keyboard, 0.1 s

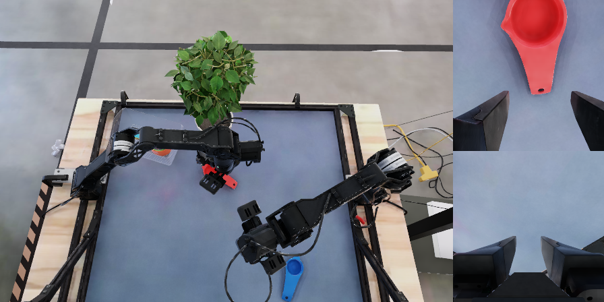R 69 888 145, -40 91 3, 43 22 -88, 29. L 5 942 364, 4 100 4, 57 -5 82, 49. Camera 1035, 1 90 43, 100 -1 0

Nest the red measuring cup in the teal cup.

L> d2 f5 q1
